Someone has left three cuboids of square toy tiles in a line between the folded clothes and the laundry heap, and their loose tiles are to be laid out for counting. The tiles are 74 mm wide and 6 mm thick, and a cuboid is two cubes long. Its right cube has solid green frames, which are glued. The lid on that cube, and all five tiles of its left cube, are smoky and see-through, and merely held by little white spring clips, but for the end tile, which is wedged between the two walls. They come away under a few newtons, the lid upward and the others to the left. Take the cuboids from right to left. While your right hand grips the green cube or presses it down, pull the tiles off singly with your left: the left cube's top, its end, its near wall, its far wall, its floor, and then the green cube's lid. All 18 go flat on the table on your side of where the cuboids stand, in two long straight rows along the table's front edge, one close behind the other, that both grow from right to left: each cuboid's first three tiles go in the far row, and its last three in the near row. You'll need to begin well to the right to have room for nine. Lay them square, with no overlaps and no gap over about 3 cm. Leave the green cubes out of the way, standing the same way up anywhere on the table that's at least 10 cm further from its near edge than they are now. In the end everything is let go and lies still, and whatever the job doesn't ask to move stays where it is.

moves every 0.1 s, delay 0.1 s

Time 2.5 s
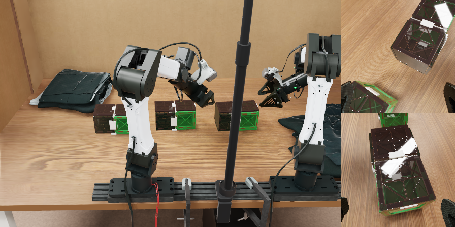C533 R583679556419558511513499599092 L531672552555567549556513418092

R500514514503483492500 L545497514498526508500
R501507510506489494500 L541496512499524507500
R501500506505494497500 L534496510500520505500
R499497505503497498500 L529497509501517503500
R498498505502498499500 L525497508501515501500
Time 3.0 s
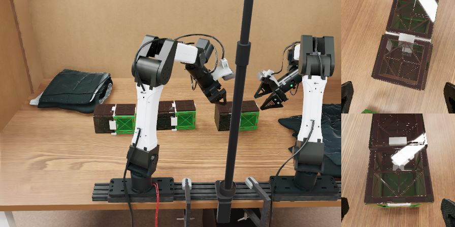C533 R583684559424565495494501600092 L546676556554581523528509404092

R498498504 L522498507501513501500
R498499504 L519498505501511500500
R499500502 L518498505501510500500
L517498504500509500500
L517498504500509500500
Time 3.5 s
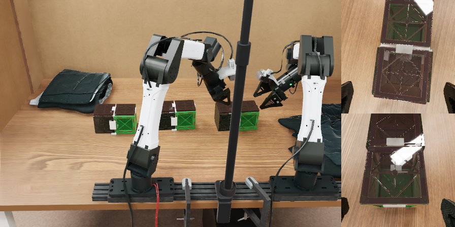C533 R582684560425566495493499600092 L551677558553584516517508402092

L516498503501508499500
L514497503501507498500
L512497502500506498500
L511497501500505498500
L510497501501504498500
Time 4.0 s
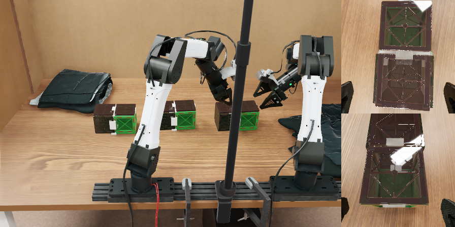C533 R582684560425566495493499600092 L553678559552585512512507401092

L510496500501504498500
L509496500501504498500
L509496501501503498500
L507497500500503498500
L505499500
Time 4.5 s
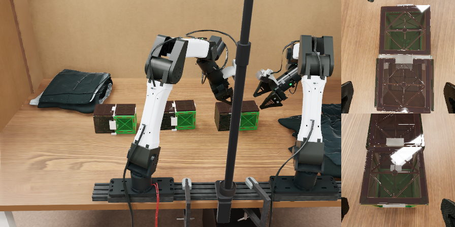C533 R582684560425566495493499600092 L555677559553584512509508401092

L502500500
hold
hold
hold
R500505500499500501500 L499501500
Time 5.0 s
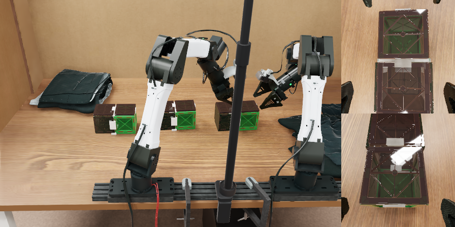C533 R582684560425566495493499600092 L556677559554584510508507401092

R500510500497500501500 L499503499
R500517499496500501500 L499509499499499501500
R500520500495500502500 L498515499497499502500
R494522497497499501500 L498521498496499503500
R490522495 L498523498495499503500
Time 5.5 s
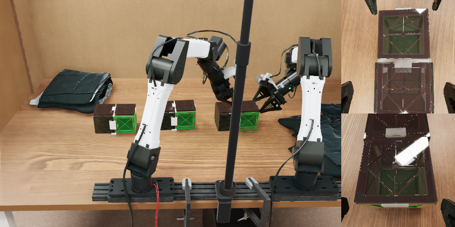C533 R582690560424565491492505600092 L556679559553584509508506401092

R488518492 L498519497496499502500
R489517489 L498515498497499502500
R492514493499501501500 L498513497497499502500
R493512494 L498514497497499502500
R493510494 L498513498498499502500
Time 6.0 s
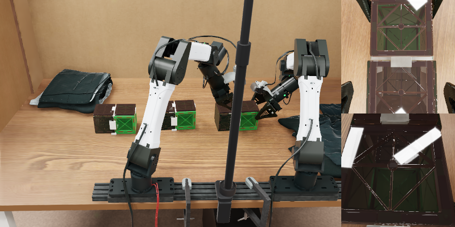C533 R579696560425566491490501599092 L556684559551585506508503400092

R494509495499502501500 L498511498
R494509497500502501500 L498510498498499501500
R494509496500502501500 L497511497498499502500
R495507497 L497512497497499502500
R496504495 L497510497
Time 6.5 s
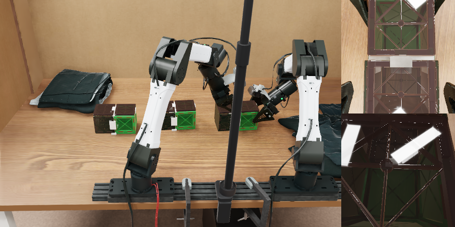C533 R577700561426567494490498599092 L556686559551586505508502400092

R497502495498502502500 L498508497
R498502494498502502500 L498506497
R498502494498501502500 L498505497
R498501494498501502500 L498505497
R498501495 L498505497
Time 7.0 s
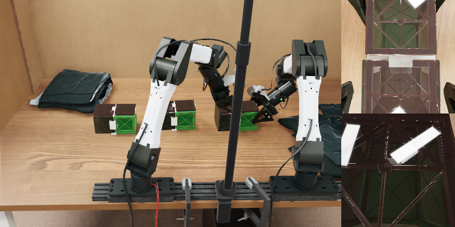C533 R577701561426567494490498599092 L556687559550586505508501400092

R498500496 L498505497
R499499498 L498504498
R499498500 L499502499
R500498500
hold
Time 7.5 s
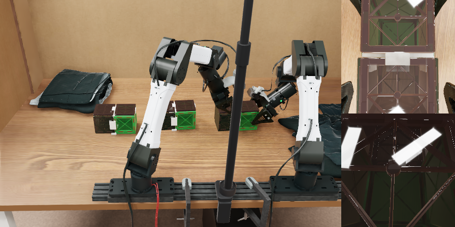C533 R576701560425565493491500600092 L556688558550587504508500400092

hold
R501498501
R501498501
R501498501
R501498501
R500498501
R500498501501500499476 L500500501501500500476
R501498501500500499476 L500500501501500500476
R500498501500500500489 L500499501501500500488
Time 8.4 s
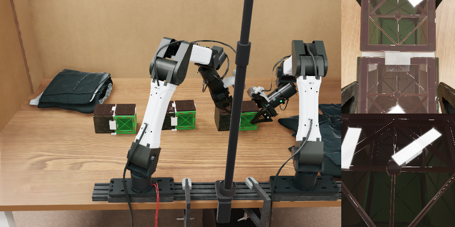C533 R576701559424565493491500600079 L555688558549587504508500400077

R500498501501500500492 L500499500500500500494
R501498501501500500492 L500500500500500500494
R501498501501500500492 L500499500500500500495
R500498501 L500499500500500500505
R500499501
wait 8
L494499500
L488499500
L483499499
L479498497
L480485499501500500500
L482472503503500499500
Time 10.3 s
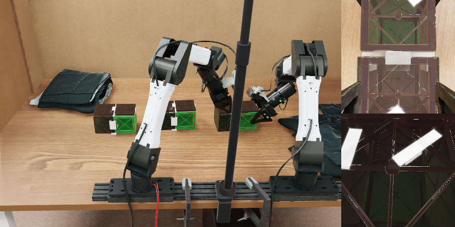C533 R575701559425566493490499599078 L554688557550586504508499400074

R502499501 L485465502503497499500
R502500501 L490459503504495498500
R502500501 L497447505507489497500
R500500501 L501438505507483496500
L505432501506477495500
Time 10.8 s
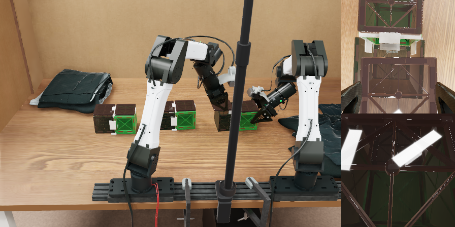C533 R576701559425566493490499600078 L549682555547588504514497401073

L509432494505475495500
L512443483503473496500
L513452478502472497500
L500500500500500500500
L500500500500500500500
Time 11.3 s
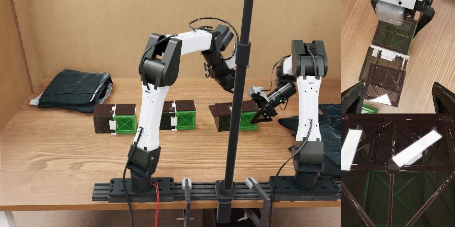C533 R576701559425566493490499600078 L555663549546586519538500407069

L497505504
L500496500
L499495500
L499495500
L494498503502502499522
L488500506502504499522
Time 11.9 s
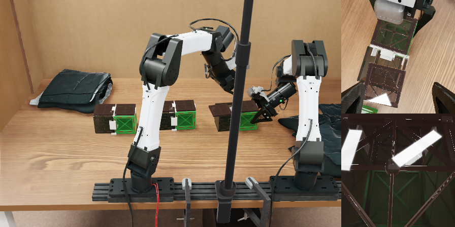C533 R576701559425565493490499600078 L555665549546587518537500407075

L483513509503509499511
L479521512504512498500
L479525511504513498500
L487515506503510498500
L493514504502510498500
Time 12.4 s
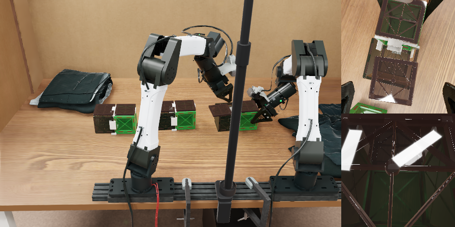C533 R576701559425565493490499600078 L549672552547587517529502404090

L495515504502509497500
L493519504501508498500
L492520503500506499500
L494518503500506499500
L494515503500505498500
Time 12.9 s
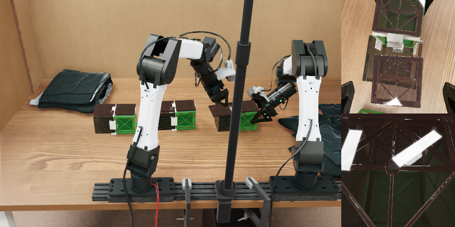C533 R576701559425565493490499600078 L548676553549586515522505402090

L494514504500504498500
L494514503500504499500
L494514503499504499500
L495513503499504499500
L495510503
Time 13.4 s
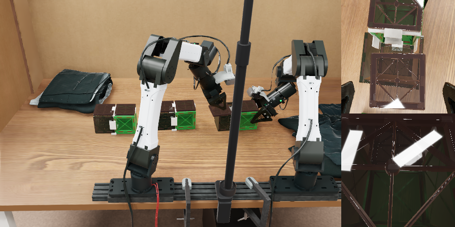C533 R576701560425565494490498600078 L547680554550585514517506402090

L496507502
L496506502
L496506502
L496506502
L497505501
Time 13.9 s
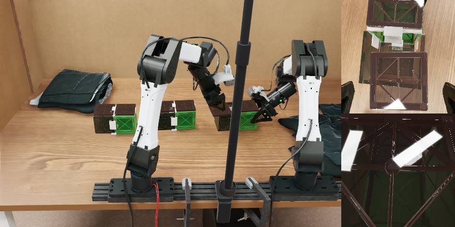C533 R576701560425565494490498600078 L546681554551585513515506401090

L499503500
hold
hold
hold
hold
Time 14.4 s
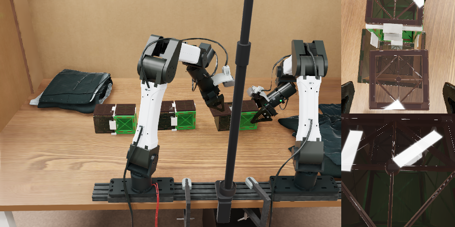C533 R576701560425565494490498600078 L546682554552585512515505401090

L498502502500498500500
L496504503499497500500
L496508502498497501500
L498510501497498502500
L499510500497498502500
L499509500497498502500
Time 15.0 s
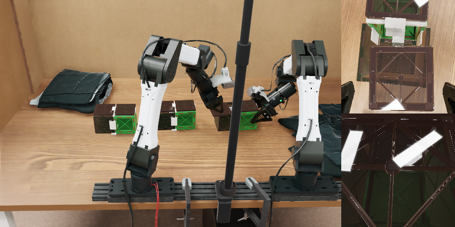C533 R576701560425565494490498600078 L545685555551585511516503401090

L499507500498498501500
L500506500
L499505500498498501500
L499505499497498502500
L499504500
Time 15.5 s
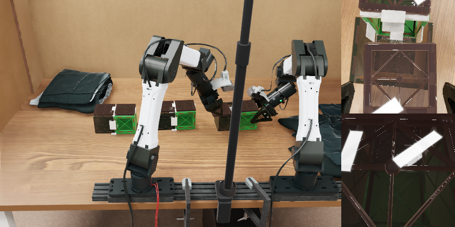C533 R576701560425565494490498600078 L545688555550586510516502401090

hold
L500498501
L500496502
L500497502
L501496503
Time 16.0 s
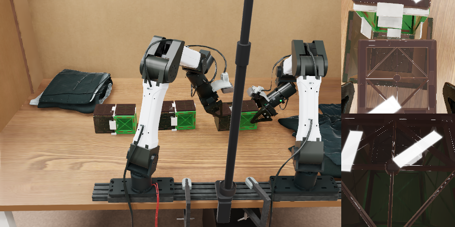C533 R576701560425565494491498600078 L544690554549587507516500401090

L501496503
L501496504
L501496503
L501497502
hold
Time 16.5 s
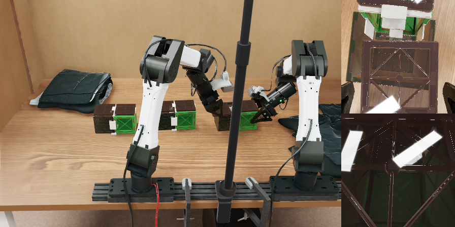C533 R576701560424565494491498600078 L544689555549587508517500402090

hold
hold
L501500499501501500478
L501500500501501499478
L501500499501501499488
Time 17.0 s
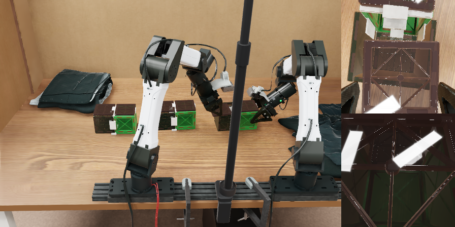C533 R576701560424565494491498600078 L544689555549587509518500402077

L501500499500501500494
L501500499500501500494
L501500499500501500494
L500500499500500500505
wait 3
L501486501501500499500
L502471504503500498500
L507463495502495498500
L511458486503490498500
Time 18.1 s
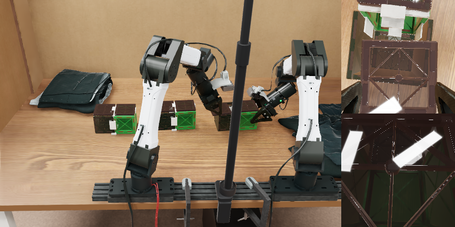C533 R576701560424565494491498600078 L544687554548587508518499402074

L515459477502483498500
L517464471501477498500
L516477470498473499500
L514485471497470500500
L513493472497468501500
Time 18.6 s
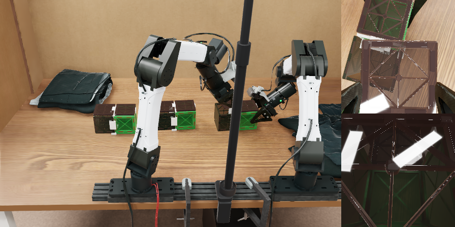C533 R576701560424565494491498600078 L551674546548586518532501405074

L512496473498466500500
L510503475499465500500
L508509477499464500500
L504517482500464501500
L502522486501463500500
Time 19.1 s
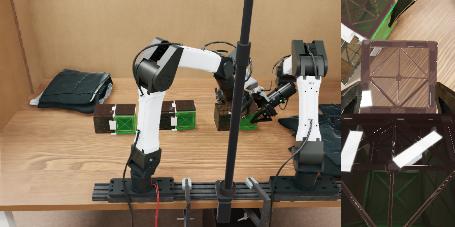C533 R576701560424565494491498600078 L561676531538588530564499423074

L499528492501463500500
L497536495500463501500
L495540498500464502500
L494540500501465501500
L493537502503465500500
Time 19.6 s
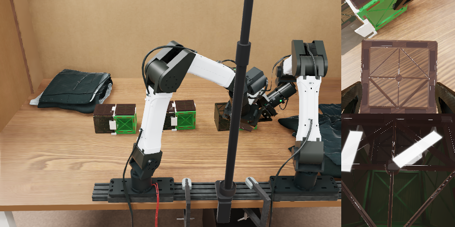C533 R576701560424565494491498600078 L564687526523588541588498453074

L492535503503466500500
L492525503503474500500
L494519505504477500500
L496514506505480499500
L498515505505482499500
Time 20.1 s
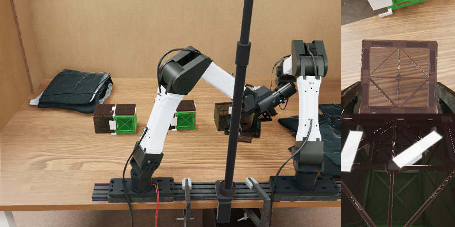C533 R576701560424565494491498600078 L563700526508589546599499483074

L499512505504484499500
L500506505504488499500
L501503505504491499500
L501504504504494500500
L501506504504496501500
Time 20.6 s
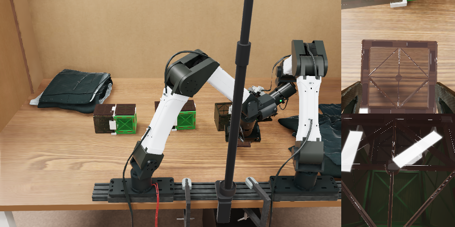C533 R576701560424565494491498600078 L562705526502589546600498498074

L501507504504497501500
L501506504504497501500
L500504504504497501500
L500502503504498501500
L500500503504498501500
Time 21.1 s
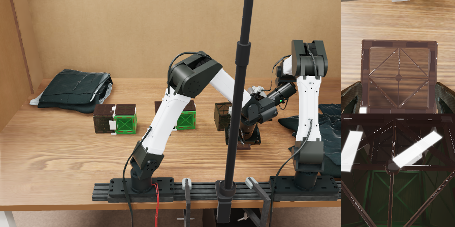C533 R576701560424565494491498600078 L562708526501588547600498500074

L500499503504498501500
L499499503504498501500
L499500503504499501500
L499500503503499501500
L498501501
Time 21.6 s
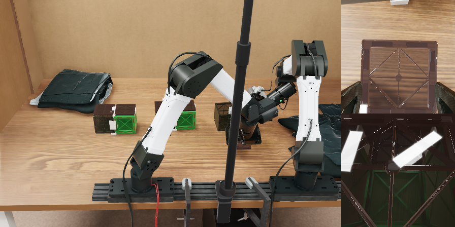C533 R576701560424565494491498600078 L563708526501588548600498501074

hold
hold
hold
hold
L500500500500500500514
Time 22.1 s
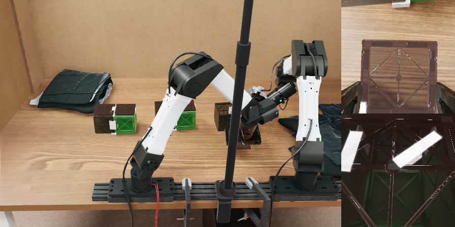C533 R576701560424565494491498600078 L562708527500587550600499502074

L500500499500500501512
L500500499500500501507
hold
hold
hold
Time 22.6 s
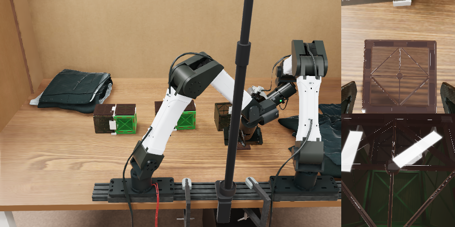C533 R576701560424565494491498600078 L562708527499587550600500502086

L501491502501500498500
L502483504502500497500
L506464512504499494500
L511445520506498490500
L503432535504495489500
L487429548502492491500
L475445549497494495500
L473460541493500498500
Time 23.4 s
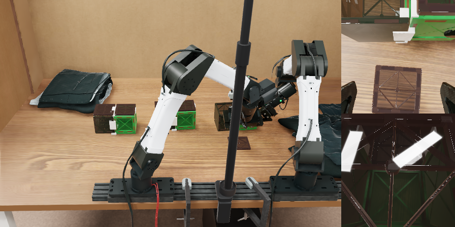C533 R576701560424565494491498600078 L562694534500586552600496508086

L478471529491505500500
L482474529491506499460
L484477533492505498460
L484482536493504498470
L483501531492505499488
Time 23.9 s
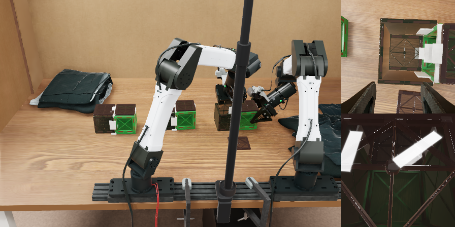C533 R576701560424565494491498600078 L551682549496590543599498512047

L485515523491505500494
L489517514492505500500
L496517508494505499500
L500515504497504498500
L501514503498503498500
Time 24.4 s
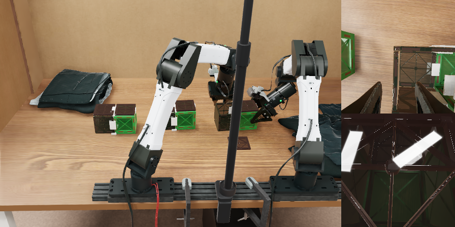C533 R576701560424565494491498600078 L546685559496593536599500510036

L497516500497503499500
L495519498496502500500
L494520498496502500500
L494519498496502500500
L494518498496502500500
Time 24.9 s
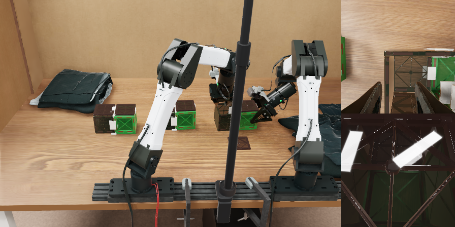C533 R576701560424565494491498600078 L547688560498593537600499509035

L494518498497501500500
L493515498497501500500
L492512498496501501500
L493509498497501500500
L494508499497501500500
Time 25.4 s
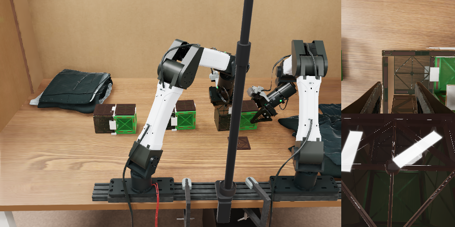C533 R576701560424565494491498600078 L547691559498593537600499508035

L494508499497501500500
L494507499497501500500
L495507499
L497505499
L499503499
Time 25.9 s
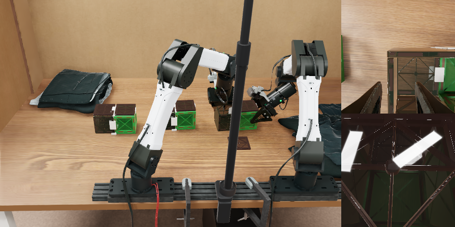C533 R576701560424565494491498600078 L546692559498594535600499508035

hold
hold
hold
hold
L498500500500499500464
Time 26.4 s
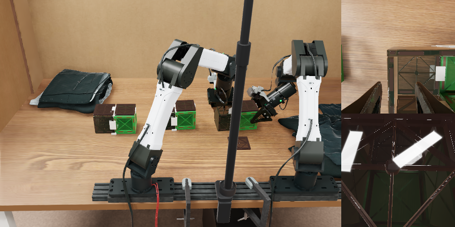C533 R576701560424565494491498600078 L546693559499594534600499507035

L496500500500499500464
L497500500500500500488
L497500499500500500494
L497500499500500500494
L497499499500500500494
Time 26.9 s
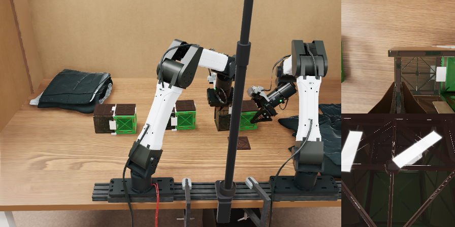C533 R576701560424565494491499600078 L546693559499594534600499507006

L493500499
L489500498
L486500498
L483500497
L484485500501499503494
L484470502502499503494
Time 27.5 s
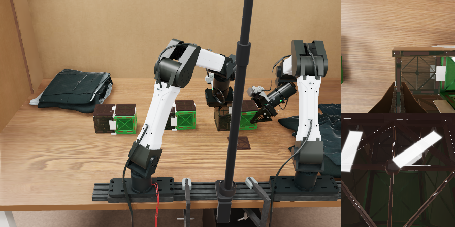C533 R576701560424565494491499600078 L544693559502594534600495507006

L479464500502499500494
L478458500504499495494
L477451494506500486494
L476452485506501481494
L484454478505503476494
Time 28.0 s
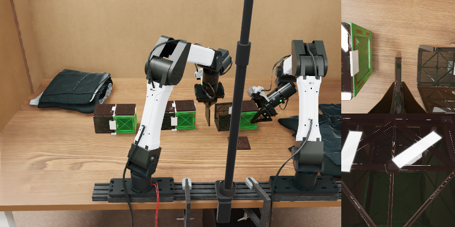C533 R576701560424565494491499600078 L533686557503594533599493510006

L494455474504504474494
L504459469503506473494
L510462465503506472494
L514471459502506472494
L516478455501505472494
